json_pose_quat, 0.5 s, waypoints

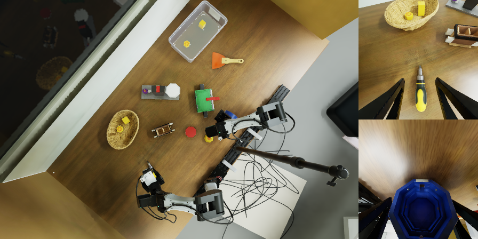R 149 -88 37, -3 -42 -91, 100 6 -6, 92. L 305 415 104, 65 -24 -72, -35 -94 0, 54. Camera 314 157 1424, 4 -5 -100, -77 -64 0
{"right": {"position": [0.149, -0.088, 0.037], "rotation": [0.137, 0.665, 0.714, -0.168], "gripper": 0.092}, "left": {"position": [0.305, 0.415, 0.104], "rotation": [0.066, 0.914, -0.163, 0.366], "gripper": 0.054}}

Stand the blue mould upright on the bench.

{"right": {"position": [0.153, -0.090, 0.039], "rotation": [0.154, 0.659, 0.719, -0.157], "gripper": 0.093}, "left": {"rotation": [0.071, 0.913, -0.165, 0.367], "gripper": 0.055}}
